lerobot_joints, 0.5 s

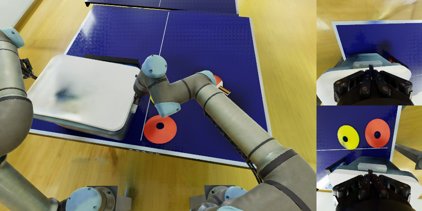R joints 116 -88 101 -124 -79 -50, 444 115 286, 22 32 -92, -96 23 -15, 0. L joints 118 -60 58 -81 -110 135, 574 656 282, 6 -36 -93, 96 -22 15, 0. Camera -3 5 979, 50 1 -87, 0 -100 -1
{"right_j1.pos": 115.8, "right_j2.pos": -87.9, "right_j3.pos": 101.3, "right_j4.pos": -124.2, "right_j5.pos": -79.1, "right_j6.pos": -49.5, "right_grip.pos": 1, "left_j1.pos": 117.9, "left_j2.pos": -60.1, "left_j3.pos": 58.1, "left_j4.pos": -81.3, "left_j5.pos": -110.1, "left_j6.pos": 134.6, "left_grip.pos": 0}

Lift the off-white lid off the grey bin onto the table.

{"right_j1.pos": 116.2, "right_j2.pos": -87.3, "right_j3.pos": 101.4, "right_j4.pos": -125.0, "right_j5.pos": -79.3, "right_j6.pos": -49.2, "right_grip.pos": 0, "left_j1.pos": 117.6, "left_j2.pos": -60.7, "left_j3.pos": 59.5, "left_j4.pos": -82.4, "left_j5.pos": -110.2, "left_j6.pos": 134.2, "left_grip.pos": 0}
